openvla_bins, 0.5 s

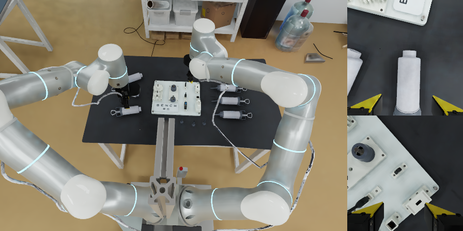R 124 -218 1183, -4 50 87, 70 -61 38, 48. L -263 -71 1109, -3 49 87, 17 86 -48, 60. Camera 1034, 3 -49 -87

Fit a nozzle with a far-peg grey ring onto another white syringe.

87 128 125 126 143 150 146 129 128 128 128 129 129 182
